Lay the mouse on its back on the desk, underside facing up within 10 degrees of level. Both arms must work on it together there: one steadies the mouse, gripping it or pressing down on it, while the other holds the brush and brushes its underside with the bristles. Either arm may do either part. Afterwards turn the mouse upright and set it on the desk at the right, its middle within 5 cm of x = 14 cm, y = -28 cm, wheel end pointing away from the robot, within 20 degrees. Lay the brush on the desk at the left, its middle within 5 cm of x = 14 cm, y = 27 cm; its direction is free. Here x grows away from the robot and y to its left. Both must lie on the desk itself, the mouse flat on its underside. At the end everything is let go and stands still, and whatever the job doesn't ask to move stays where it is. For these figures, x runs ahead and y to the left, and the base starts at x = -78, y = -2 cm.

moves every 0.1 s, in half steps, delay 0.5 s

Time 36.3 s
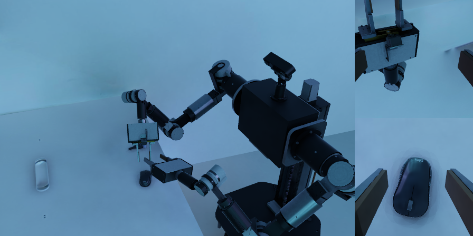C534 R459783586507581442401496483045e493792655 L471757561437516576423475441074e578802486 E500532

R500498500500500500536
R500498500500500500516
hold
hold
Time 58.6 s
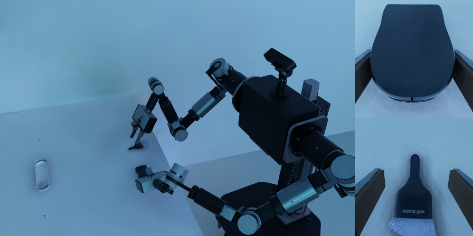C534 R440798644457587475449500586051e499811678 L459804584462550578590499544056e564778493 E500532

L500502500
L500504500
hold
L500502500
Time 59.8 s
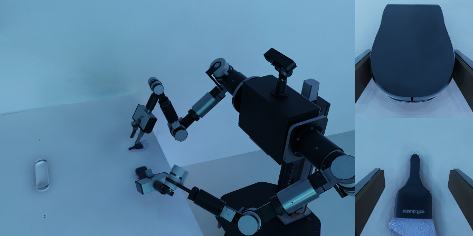C534 R440798644457587475449500586051e499811678 L459806584462549578590499544056e565779493 E500532

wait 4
R497506496500502500500
R494514495
R494518495500502500500
R494518495
R493520492500504500500
R493520492
R494518495
R493516496
R494514495
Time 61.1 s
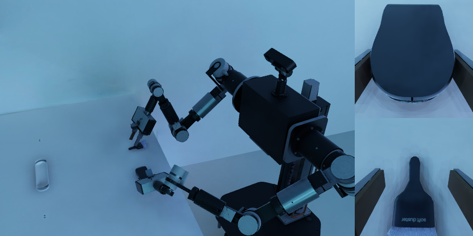C534 R438801643456586475451500587051e501813678 L459806584462549578590499544056e565779493 E500532

R495512496
R495510497
R495510497
R498504499500500500460
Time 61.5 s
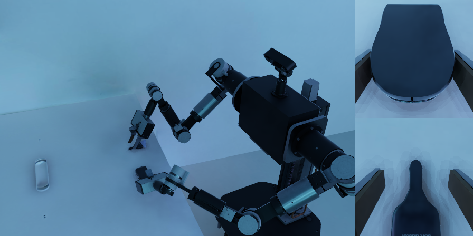C534 R437805641456586476452500588051e504815678 L459806584462549578590499544056e565779493 E500532

R500500500500500500460
R500498500500500500470
R501498498500500500484
R501500498500500500485
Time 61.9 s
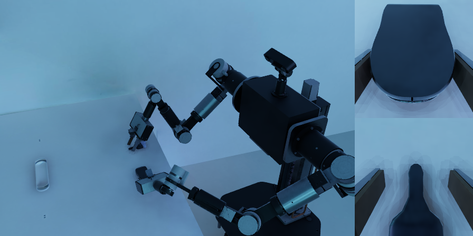C534 R435808641456586476452500588051e505816679 L459806584462549578590499544056e565779493 E500532

R500500500500500500485
R500498500500500500485
R501484498
R500470496
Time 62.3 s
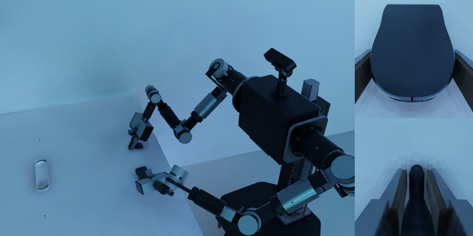C534 R435808641456586476452500588015e505816679 L459806584462549578590499544056e565779493 E500532

R506452470497498505490
R512442444496494509490
R519440425495490511490
R521440417496490513490
R518450431496490513490
R513462446494488513490
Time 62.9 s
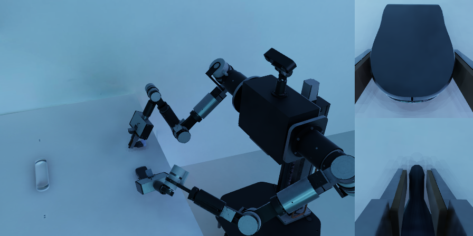C534 R436804639455586476452500588015e503814677 L459806584462549578590499544056e565779493 E500532

R507480472496494507490
R504494493
hold
hold
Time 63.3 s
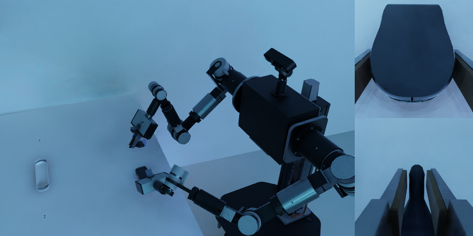C534 R439792624450581470447498585015e502809668 L459806584462549578590499544056e565779493 E500532

hold
R503494490497494505490
R503488479495490511490
R507488477496490513490
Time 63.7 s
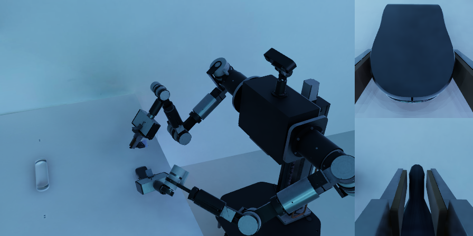C534 R441789619448578466444498582015e504808665 L459806584462549578590499544056e565779493 E500532

R507488477496490513490
R507490477494490513490
R507492477494490513490
R508494475497490512490
R508494475497490512490
R508494475494490513490e508516520
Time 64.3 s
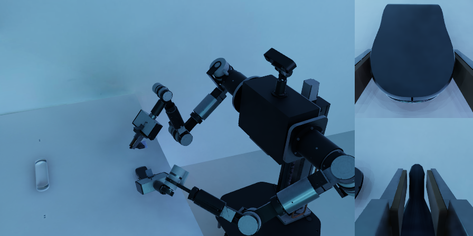C534 R441786614444572460439496579015e506810666 L459806584462549578590499544056e565779493 E500532

R508496475494490513490e509518522
R507498477497490512490
R508498475497490512490
R508500475496490513490
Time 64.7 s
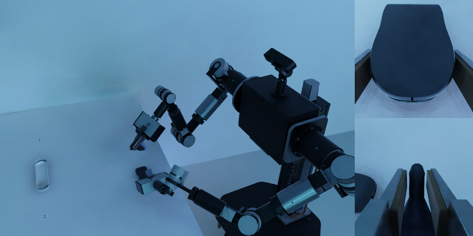C534 R443784609440565453433492574015e509813667 L459806584462549578590499544056e565779493 E500532

R508502475496488513490
R508504475495490511490
R508504475495490511490
R508504475496490513490
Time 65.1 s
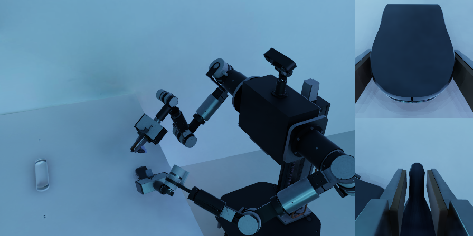C534 R444783603438557446429489569016e512817671 L459806584462549578590499544056e565779493 E500532

R507506477496490513490
R508508475497490512490
R507508477497490512490
R507506477496492509490
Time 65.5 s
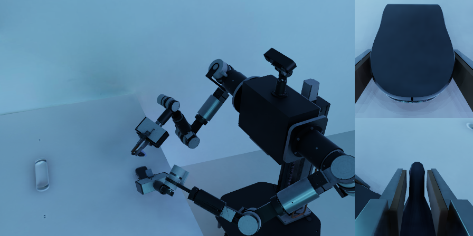C534 R446783598438548439425485564016e516821674 L459806583462549578590499544056e565779493 E500532

R507508477496494507490
R508508475
R508508475
R508506475
